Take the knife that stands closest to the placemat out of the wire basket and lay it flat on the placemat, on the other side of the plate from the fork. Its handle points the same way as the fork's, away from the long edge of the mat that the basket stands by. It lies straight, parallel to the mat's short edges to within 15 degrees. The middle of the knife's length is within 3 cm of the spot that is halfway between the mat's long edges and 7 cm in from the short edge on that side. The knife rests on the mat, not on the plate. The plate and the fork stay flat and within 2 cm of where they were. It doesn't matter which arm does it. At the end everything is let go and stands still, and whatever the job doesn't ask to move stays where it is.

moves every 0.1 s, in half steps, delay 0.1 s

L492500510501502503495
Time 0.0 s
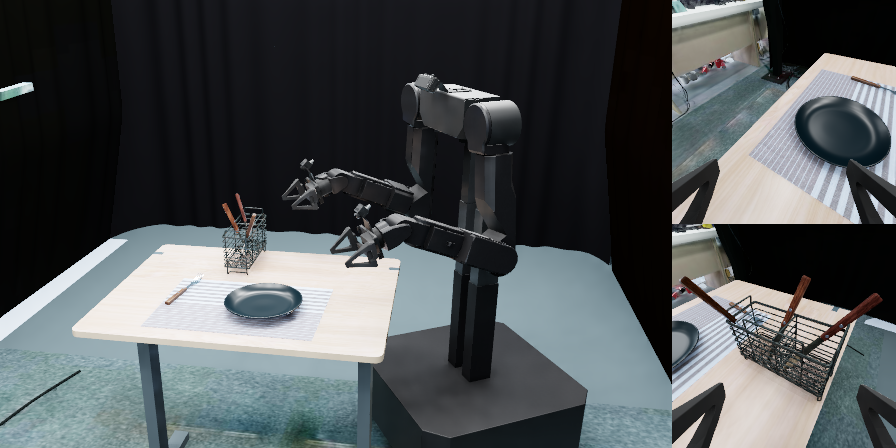C520 R459668742412533465463501593099e563683795 L499669634413533465463502593099e611683665

L483498524504506506495
L467502543507512511490
L451506563509518516493
L461508554509512510500
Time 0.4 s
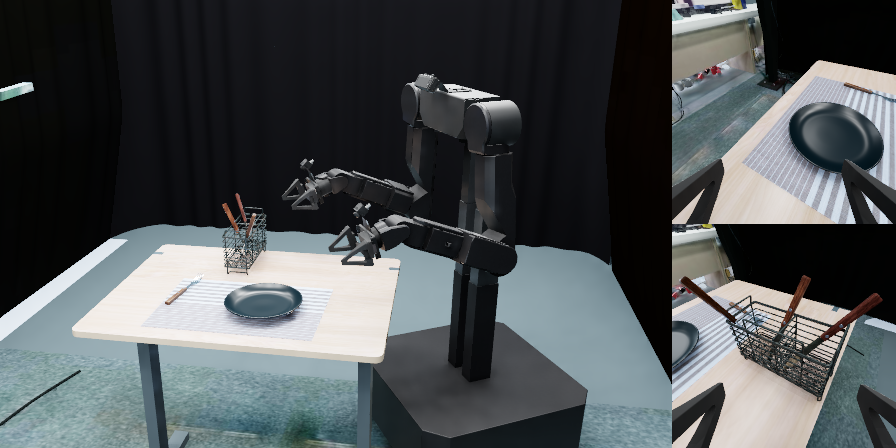C520 R459668742412533465463501593100e563683795 L496668637409528468467500594089e611683666

L461510554510512508494
L454502562510516514494
L446504572513518516500
L446508572513518516493
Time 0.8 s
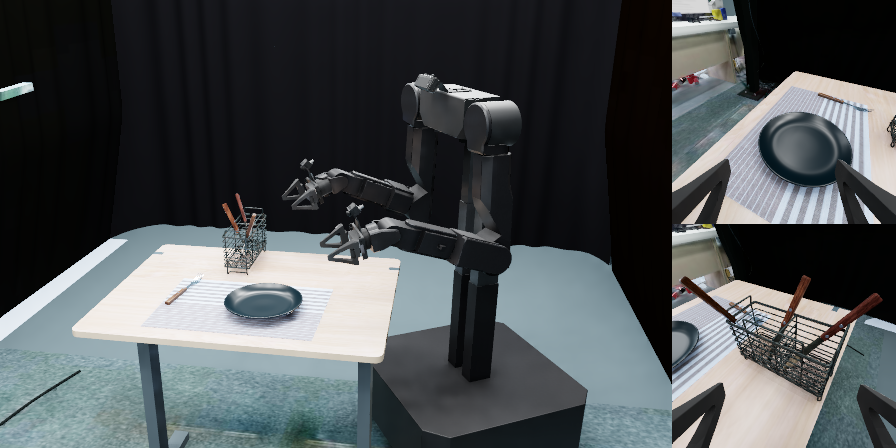C520 R459668742412533465463501593100e563683795 L488669646405521478476493597081e607683668

L446508572512518515493
L447508570510518512500
L445506574512518515494
L445506574512518515494
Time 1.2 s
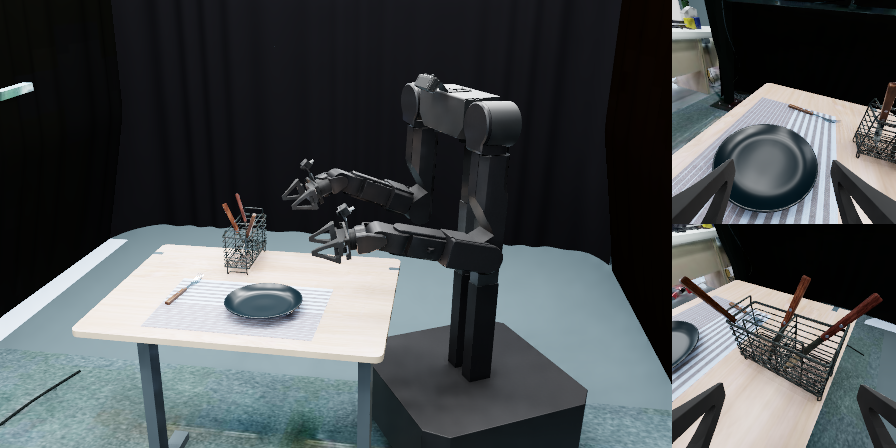C520 R459668742412533465463501593100e563683795 L479669657401510490488486598073e601684670

L448510572512518513500e459498496
L448508572512518515494e457496490
L447508574508520514494
L451512565508518512500
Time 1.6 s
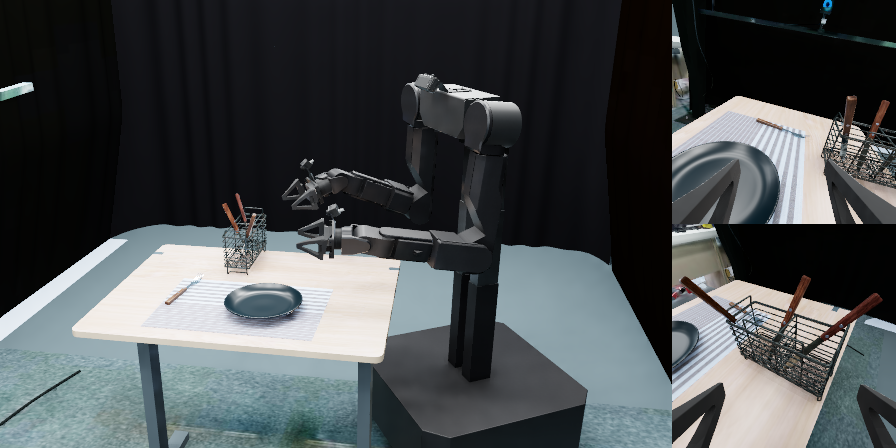C520 R459668742412533465463501593100e563683795 L470669670400498502502479598064e594683670

L448510566510516512493
L447508574512518513493
L450506573510518512500e443488494
L466506551506512507500e460490487
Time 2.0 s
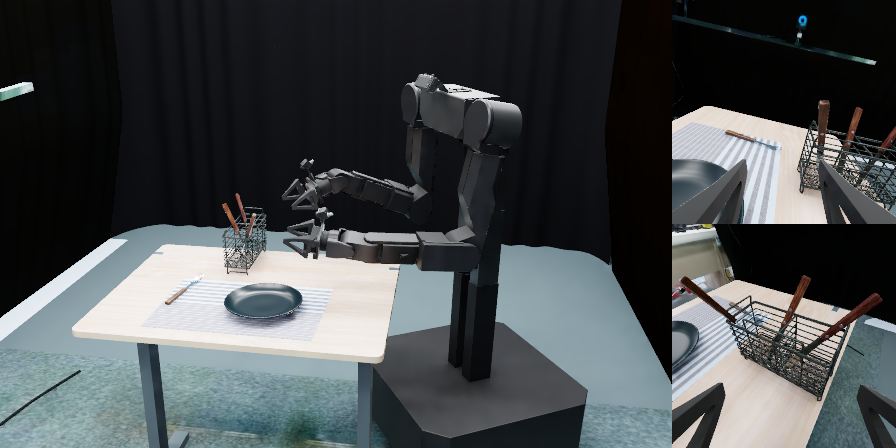C520 R459668742412533465463501593100e563683795 L461670680402487512515475596055e586682669

L474510542503510503500
L477506534506508507500
L474506535505508504500
L476500536505508504500e467488490
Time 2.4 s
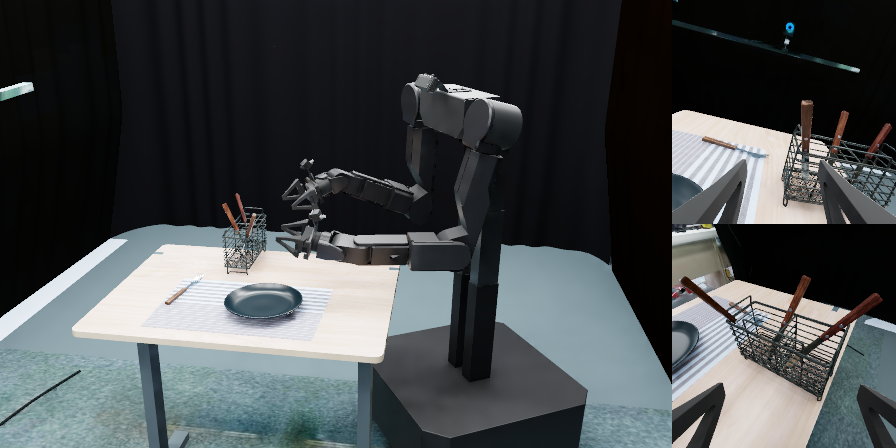C520 R459668742412533465463501593100e563683795 L456672686403482517521474594055e580680667

L480496537505508504500e470490489
L486500531499508502500
L489502517501504503500
L489504517503506503500
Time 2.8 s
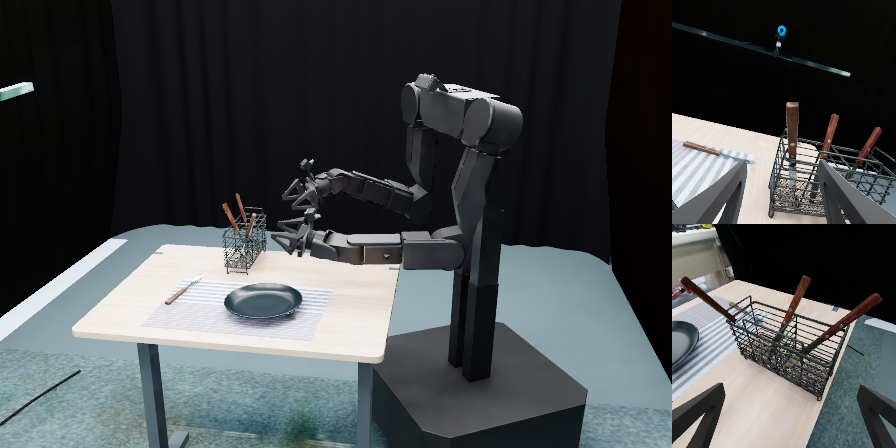C520 R459668742412533465463501593100e563683795 L453671691404478520525473593055e575679666

L485502522503506503500
L486500520
L491500518e484492490
L494496521e488494491
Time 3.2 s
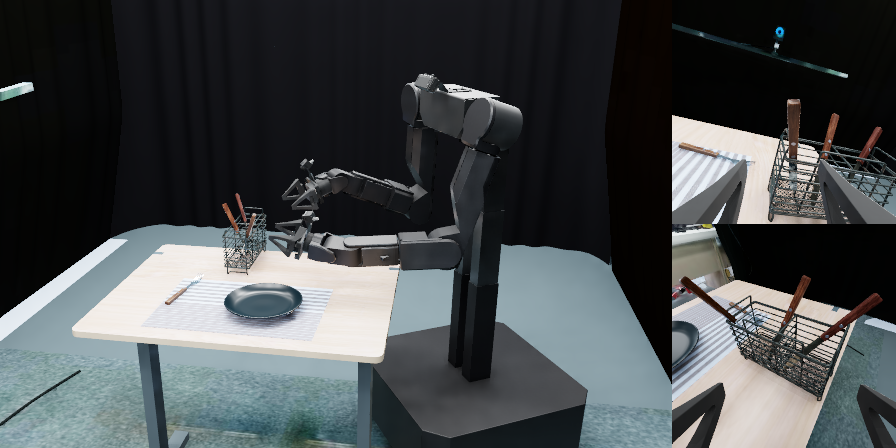C520 R459668742412533465463501593100e563683795 L452672691405477520527472592055e573678666

L496494518499506502500
hold
hold
hold
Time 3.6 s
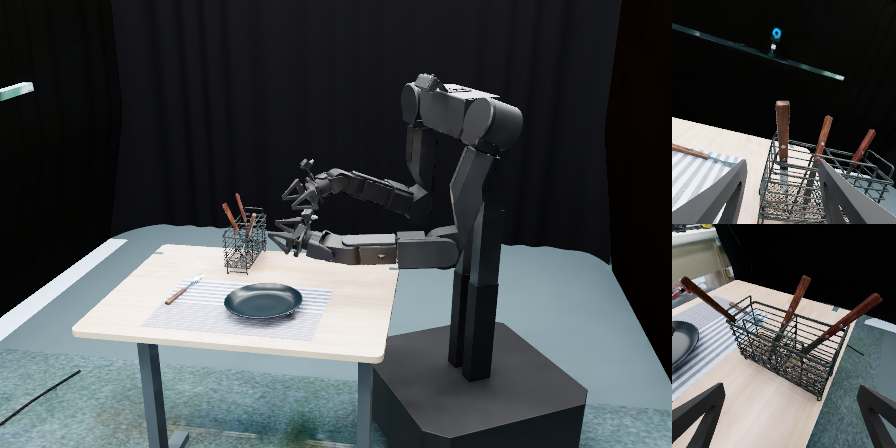C520 R459668742412533465463501593100e563683795 L451671694406476522529471591055e571677665

hold
hold
hold
hold
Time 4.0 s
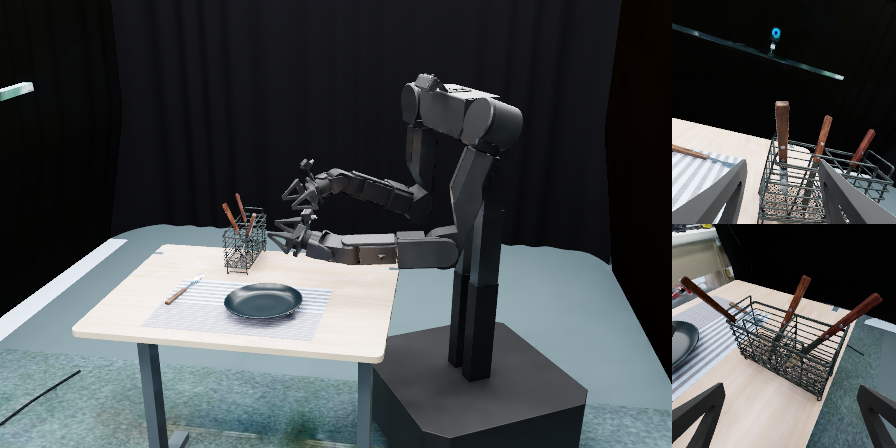C520 R459668742412533465463501593100e563683795 L451671694406476522529471591055e571677665

hold
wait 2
L490496503498500499493
L478492507498500499493
L461482513499502502487
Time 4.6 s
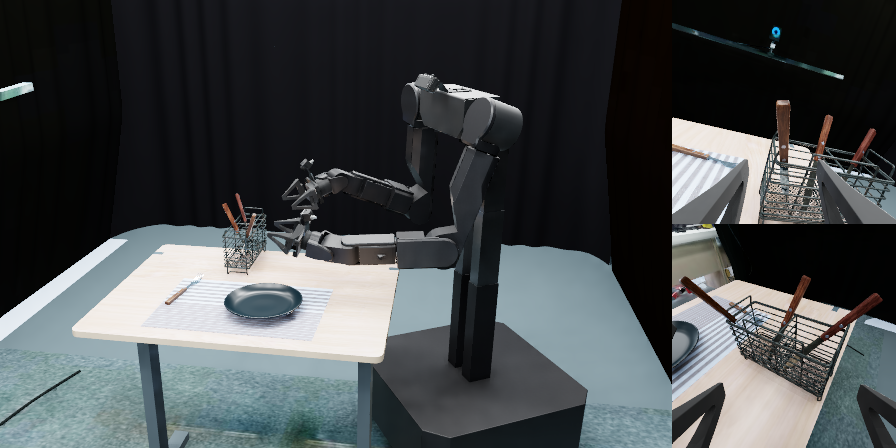C520 R459668742412533465463501593100e563683795 L450671694406476523529472591050e570677664

L454480519499502502491
L454482526502502501495
L473486533
L479490533504502500496e471486504
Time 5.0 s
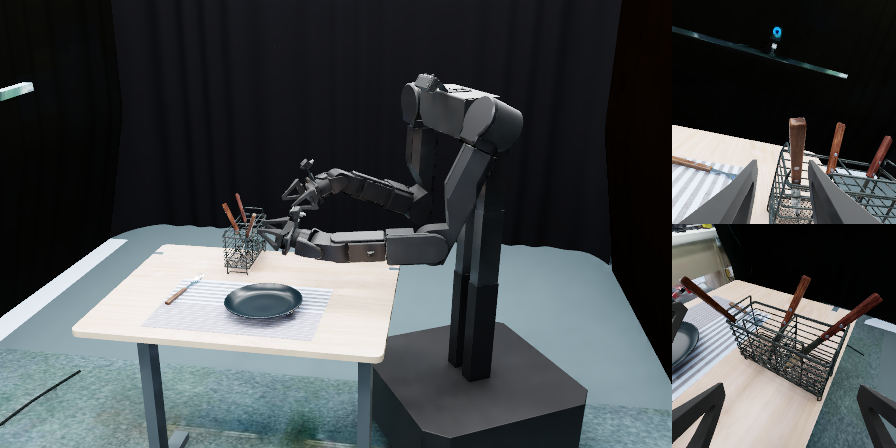C520 R459668742412533465463501593100e563683795 L442669693406476523529474592039e563673663

L480492527502502501496e471484498
L478490526
L481490512
L486496514
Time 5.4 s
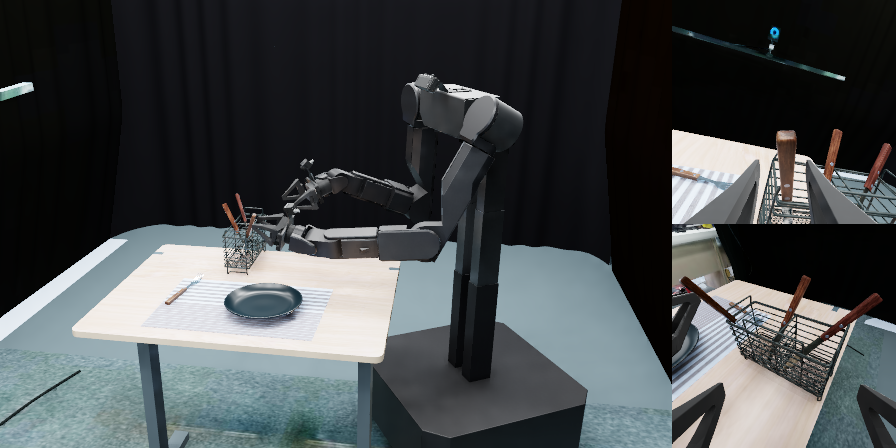C520 R459668742412533465463501593100e563683795 L438667695406476523530473592035e558670663

L489496517
L485490522
L484486526e475486504
L485486529e476484502
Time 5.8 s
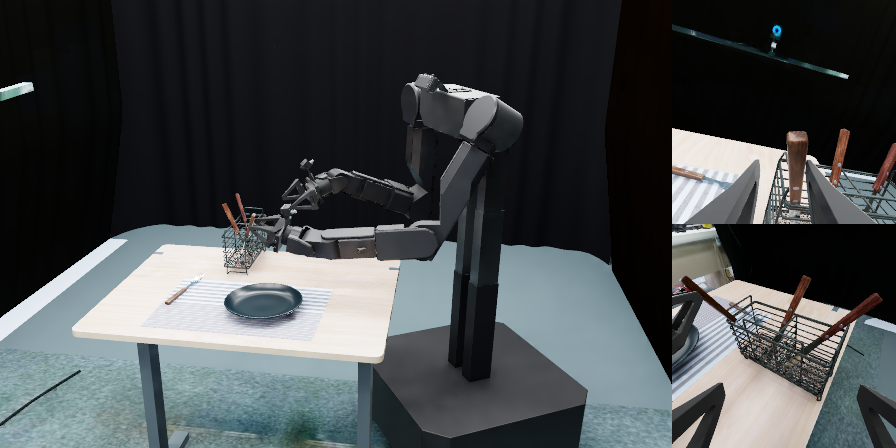C520 R459668742412533465463501593100e563683795 L436668694405477522528473592035e556669662

L492490527499504502493
L498498512500500500493
L500502511
L501498513
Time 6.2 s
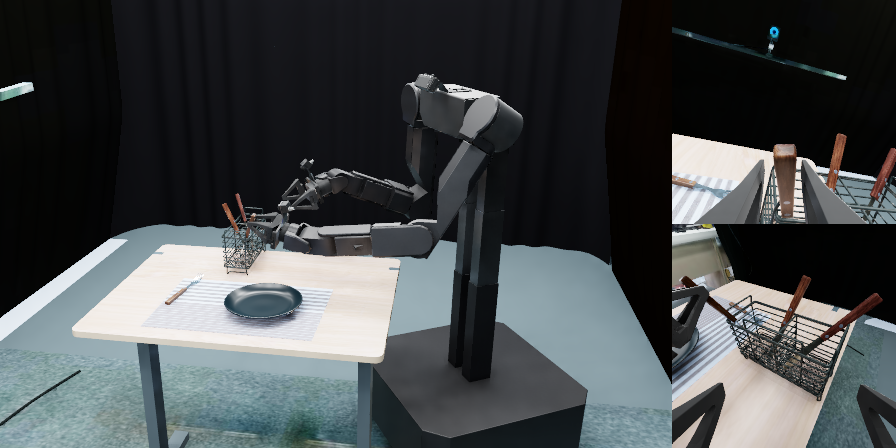C520 R459668742412533465463501593100e563683795 L435666697406476523529473592028e553667662

L501498513
L500496511
L500496511502502501473
L500494511502502501473
L499496508502500501486
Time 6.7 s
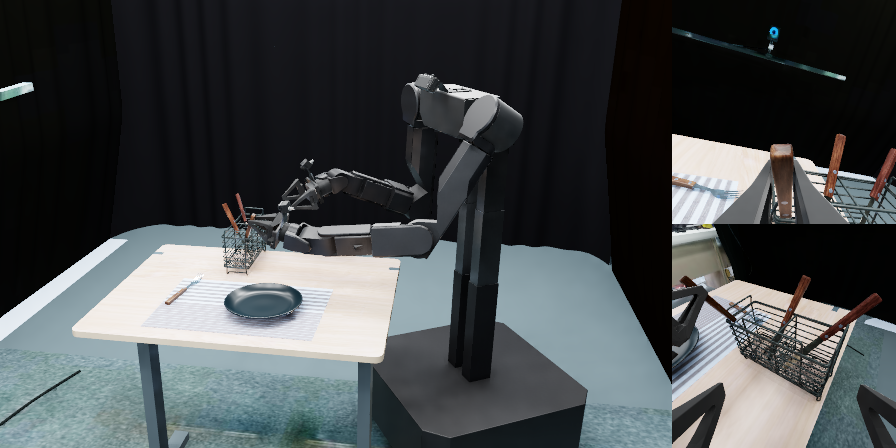C520 R459668742412533465463501593100e563683795 L435666697406475523530473592014e553667662

L499498504500500500488
L499498502500500500488
L499498502500500500488
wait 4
L503488497
L504478495
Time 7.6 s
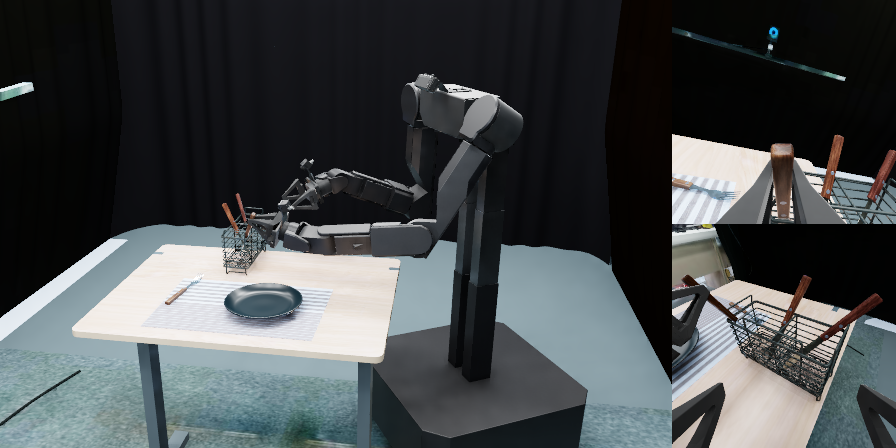C520 R459668742412533465463501593100e563683795 L435665698406476523530473592013e553667663

L512450490
L518428479
L523396468504500508490
L524386453502498507490
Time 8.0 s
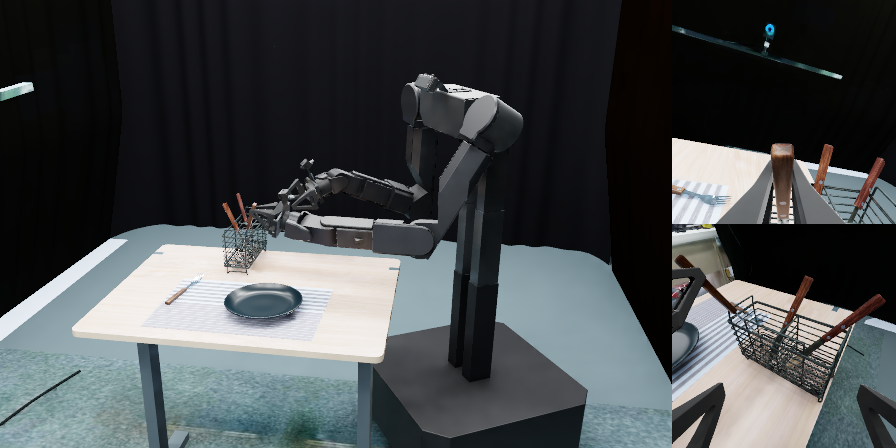C520 R459668742412533465463501593100e563683795 L436657700406478526531472591013e555668662

L525390443500494504490e513494454
L528394448500494504490e510492457
L530414453501496498490
L527426455507494492490
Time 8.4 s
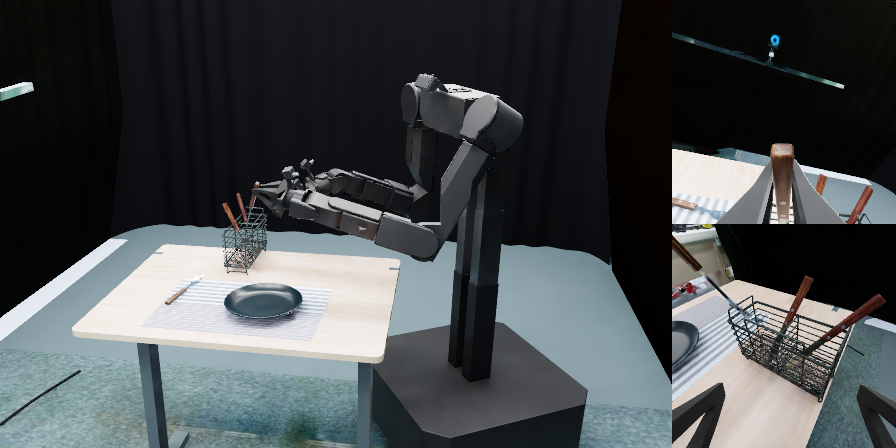C520 R459668742412533465463501593100e563683795 L440640694405481523528469591013e556668658

L526452446512488485490
L528474442516486480490
L529490445517486476490
L529500449519488473490
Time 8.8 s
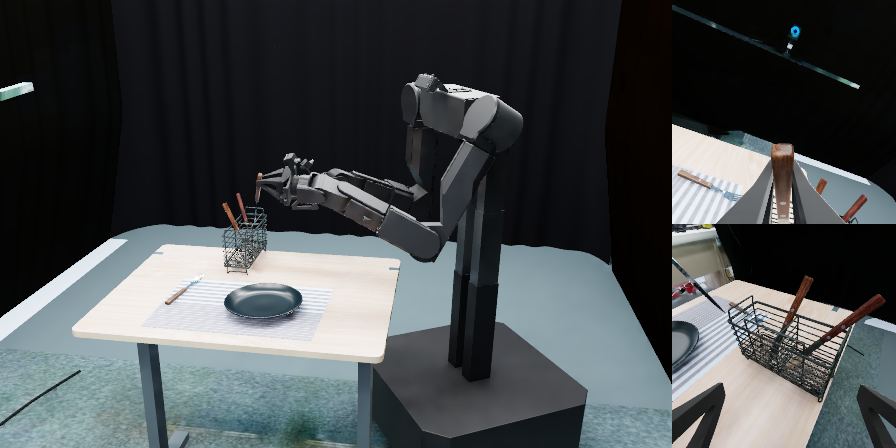C520 R459668742412533465463501593100e563683795 L443634685401495514515458590013e557669658

L528510448520488473490
L527512450520486475490e509502488
L528530453520486473490e511502487
L528538453516488474490
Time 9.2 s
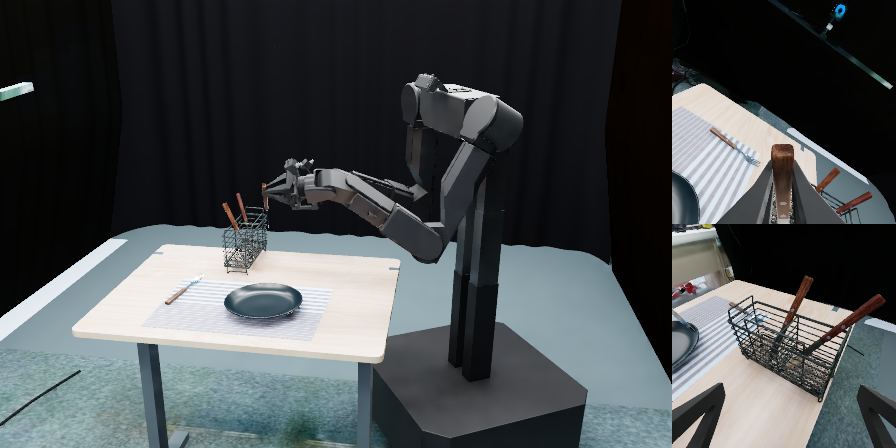C520 R459668742412533465463501593100e563683795 L448639676401516505495444583013e559670658

L529548445517488472490
L529554434516486469490
L521532450508490484490
L519528447506488485490
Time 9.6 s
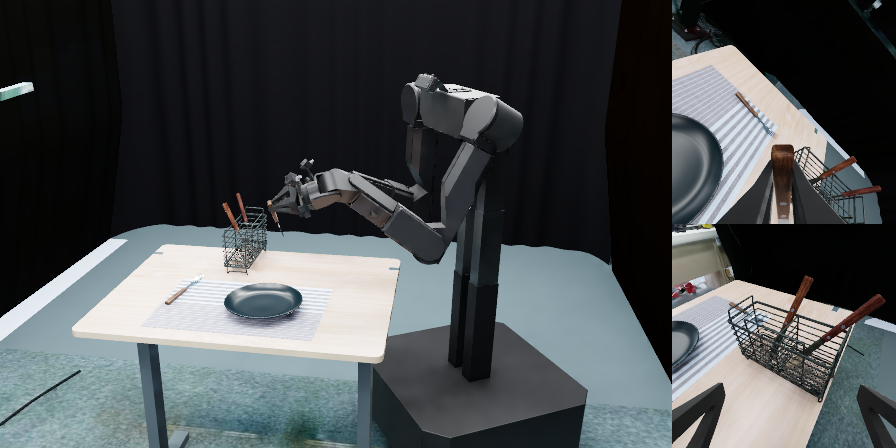C520 R459668742412533465463501593100e563683795 L452648669407535502478437575013e560670658

L526544441512486474490
L519530447506490483490
L518532439504488482490
L524550434512486473490
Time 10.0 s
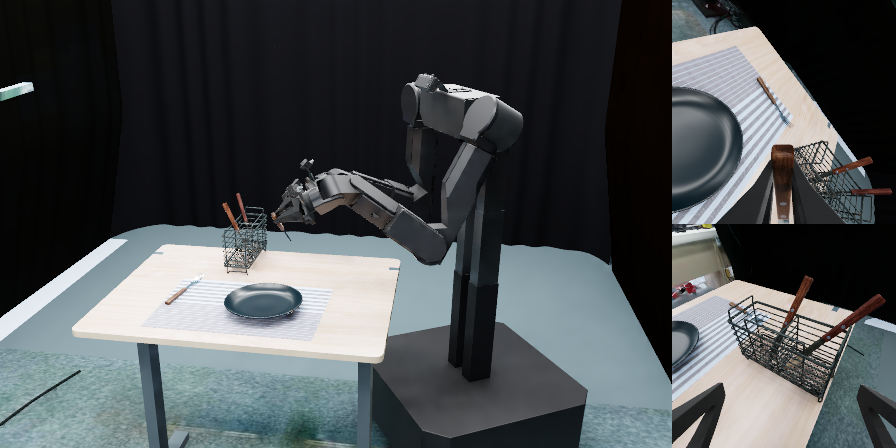C520 R459668742412533465463501593100e563683795 L456655664412548502466435568013e561670656

L515536442505488481490
L515534435505486481490
L522544435510484474490
L514532439505488481490
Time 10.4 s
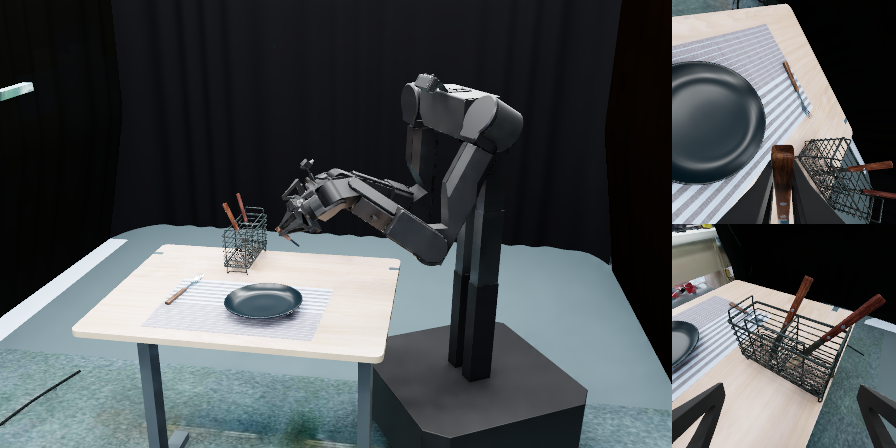C520 R459668742412533465463501593100e563683795 L460663659421561502451435559013e561669654

L516536433503488480490
L523546432510486472490
L518536440506488479490
L517536432505486481490
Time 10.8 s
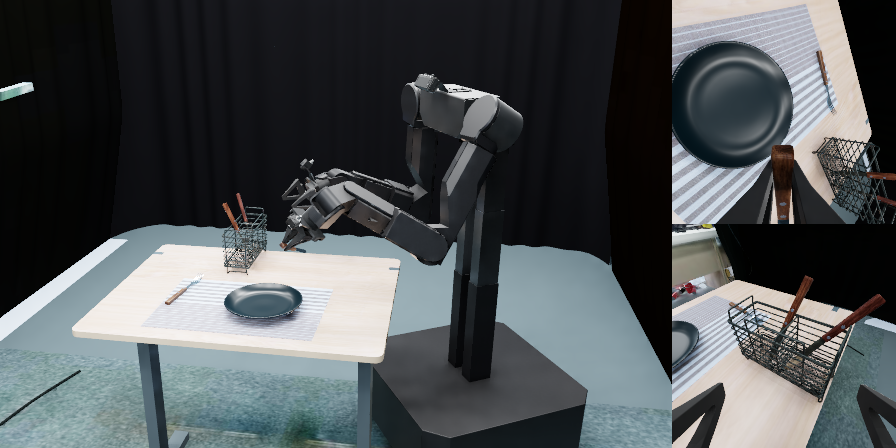C520 R459668742412533465463501593100e563683795 L463671652432573503438440551013e560667650

L522546434510484472490
L518536439506488479490
L519536432504488478490
L526548435512486473490
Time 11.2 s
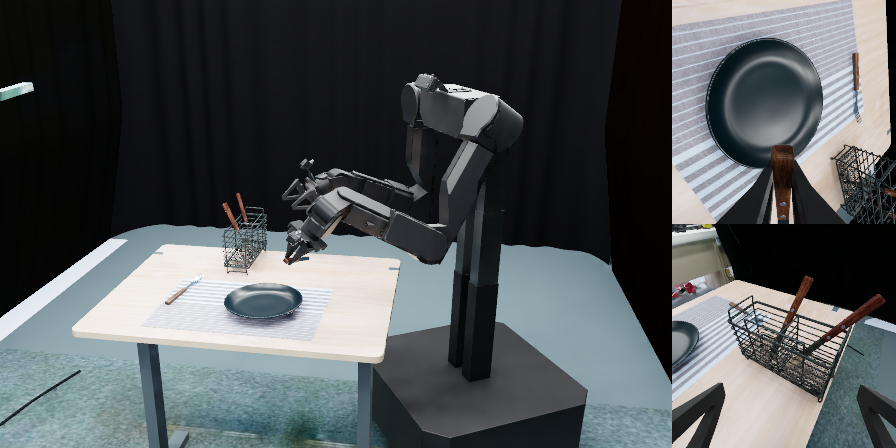C520 R459668742412533465463501593100e563683795 L466678646443582505427446542013e560665646

L518536439506488479490
L522540434506486477490
L526548435512486473490e496464447
L519536443508488479490e499466451
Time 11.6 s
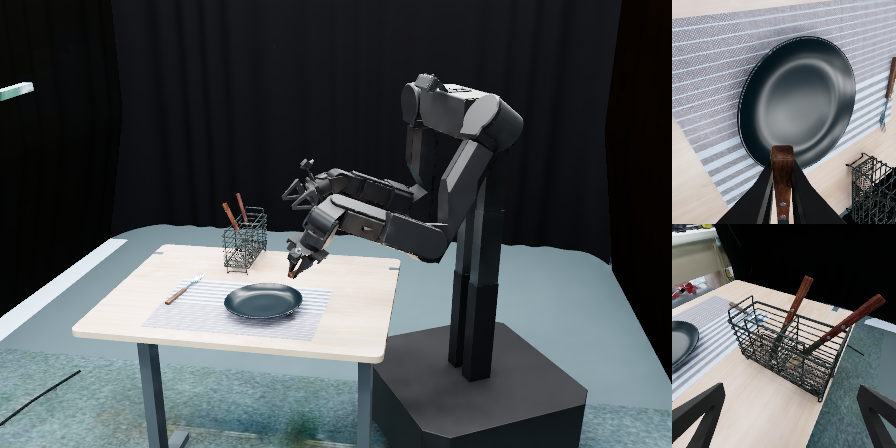C520 R459668742412533465463501593100e563683795 L469686640456589512417454533013e558662642

L526536431498488478490
L524538447505490476490
L522542453507490475490
L517526455503490486490
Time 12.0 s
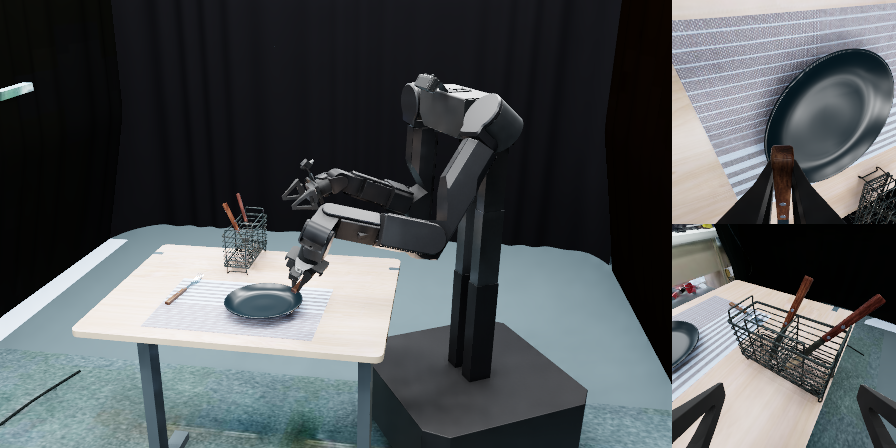C520 R459668742412533465463501593100e563683795 L472693634468594515410465526013e556657637

L516522457502492488490
L516520463502492488490e499472468
L515520459503492486490e497470467
L519514449496494488490
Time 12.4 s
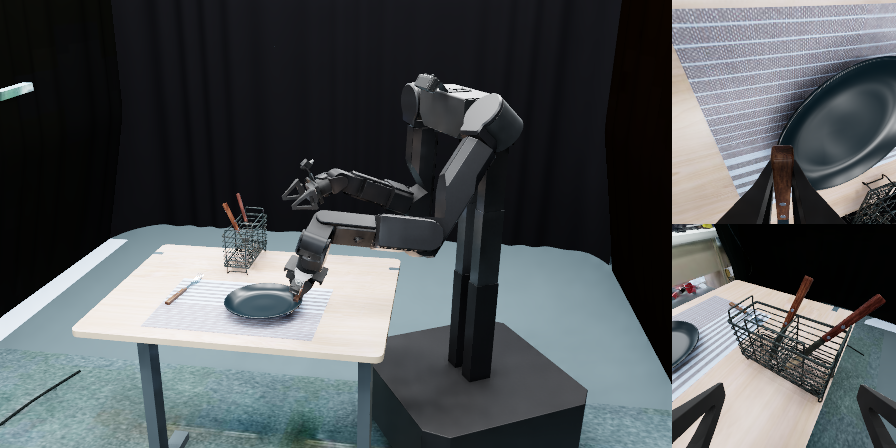C520 R459668742412533465463501593100e563683795 L473697633475595520407471521013e555654635

L516516457499492491490
L515512465498494493490
L512510466498494493490e500480477
L510506467500494494490e498476476
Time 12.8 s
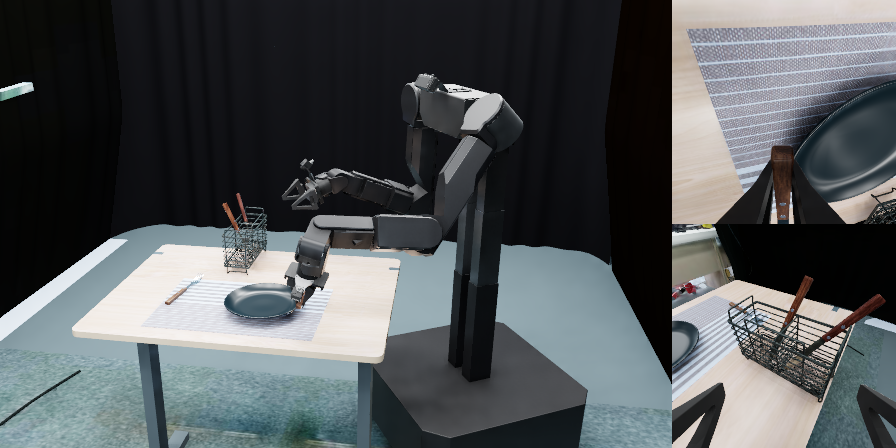C520 R459668742412533465463501593100e563683795 L474700630479596520405475519013e553652633

L513508458497494490490
L515508459496494492490
L515504465497496497490
L511500470
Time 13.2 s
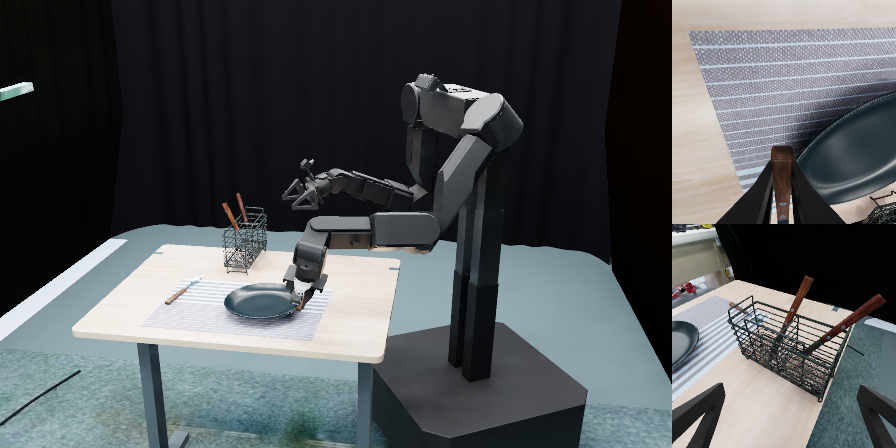C520 R459668742412533465463501593100e563683795 L474701629482596522404478517013e552649632

L511500470
L510500472
L512500473
L510500478
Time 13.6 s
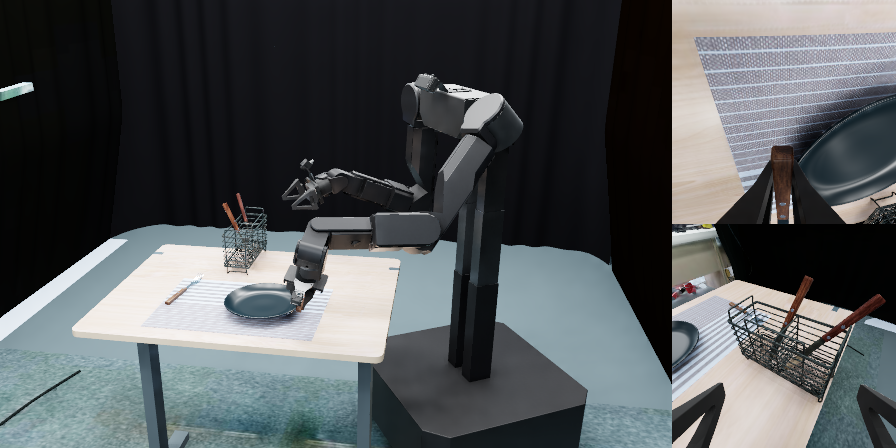C520 R459668742412533465463501593100e563683795 L475701628482596521404478517013e552649631

L504500489
hold
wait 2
L499508502
L499514502
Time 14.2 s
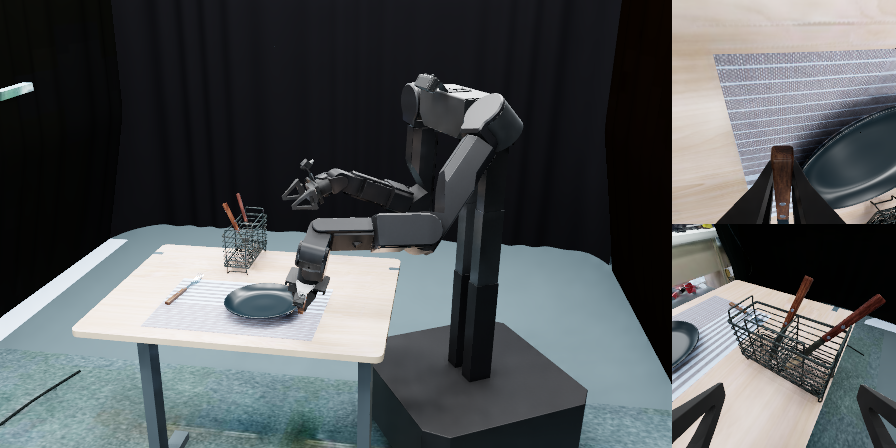C520 R459668742412533465463501593100e563683795 L476701625482596520404479516013e553649630

L500524504
L500530506
L501526509
L500526517
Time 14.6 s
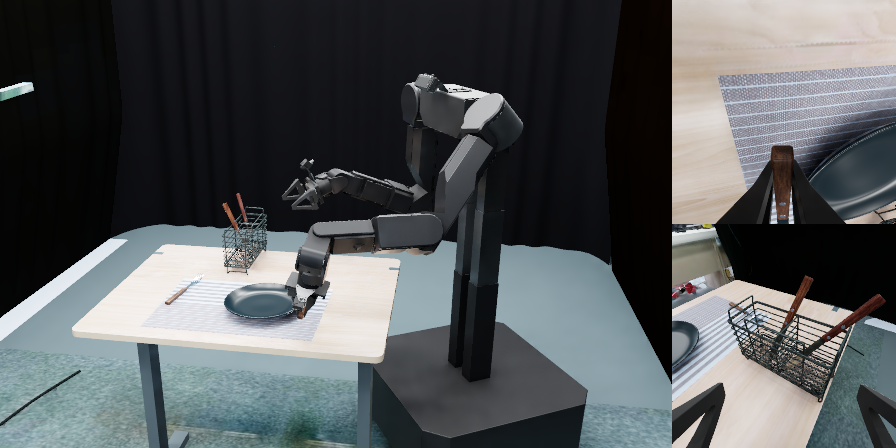C520 R459668742412533465463501593100e563683795 L476704622482597517404479517013e553649630

L494524521
L495524524
L498520523
L494518523
